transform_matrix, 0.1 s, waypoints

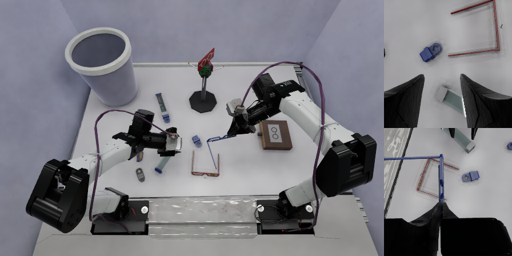R 232 -95 195, -22 81 -54, 96 26 1, 3. L 232 88 101, 9 -87 -48, -95 7 -31, 50. Camera -112 42 851, 49 0 -87, -1 -100 0
right matrix: -0.148 0.965 -0.217 0.232 0.523 0.262 0.811 -0.095 0.839 0.006 -0.544 0.195; gripper: 0.003
left matrix: -0.308 -0.947 0.094 0.232 -0.482 0.071 -0.873 0.088 0.820 -0.314 -0.479 0.101; gripper: 0.050

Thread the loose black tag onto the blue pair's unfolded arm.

right matrix: -0.156 0.963 -0.219 0.231 0.522 0.268 0.810 -0.094 0.839 0.012 -0.544 0.195; gripper: 0.000
left matrix: 0.033 -0.988 0.150 0.227 -0.603 -0.140 -0.786 0.114 0.797 -0.065 -0.600 0.084
